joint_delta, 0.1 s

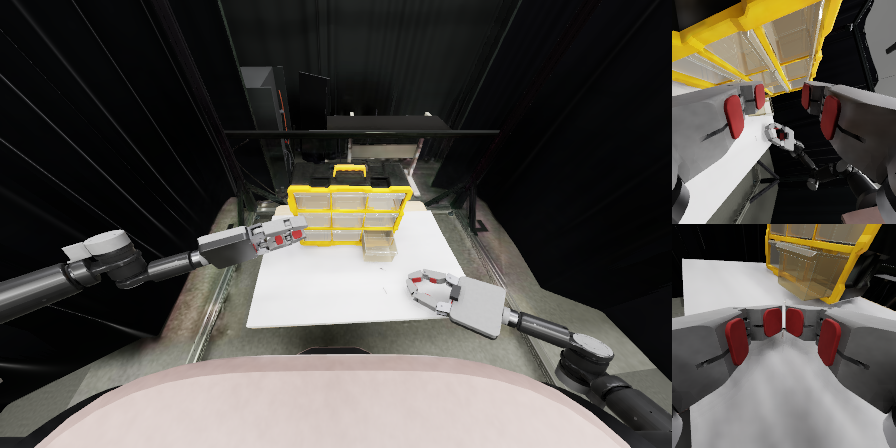R joints -126 63 -85 94 -64 52 -121, 375 -263 30, 55 76 -35, 83 -55 10, 5. L joints -106 -36 139 -107 -157 22 39, 459 99 223, 44 -90 -9, -24 -21 95, 61. Torso joints 21. Base. Camera 78 -1 675, 66 -1 -75, -1 -100 0

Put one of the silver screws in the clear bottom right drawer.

R492475501533477477537499 L500500500500500500500499 B500500500
